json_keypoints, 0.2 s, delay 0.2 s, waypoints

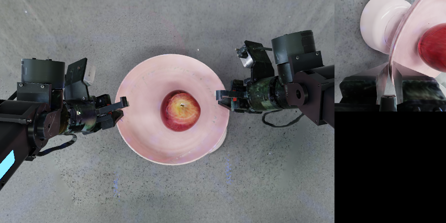R 391 -118 85, 17 52 -84, 1 85 53, 6. L 383 96 92, 18 -54 -82, -3 83 -56, 6. Camera 240 12 719, 22 -2 -98, -10 -100 0
{"right": {"points": [370.4, -180.8, 185.1, 390.8, -129.2, 77.9, 391.1, -107.3, 91.6]}, "left": {"points": [362.0, 161.8, 190.3, 382.8, 107.4, 84.6, 383.6, 85.5, 99.2]}}

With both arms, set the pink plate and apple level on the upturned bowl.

{"right": {"points": [362.7, -195.6, 191.6, 385.6, -139.9, 87.3, 385.5, -122.9, 98.3]}, "left": {"points": [354.6, 148.6, 192.9, 379.1, 91.3, 89.8, 379.9, 74.8, 101.1]}}
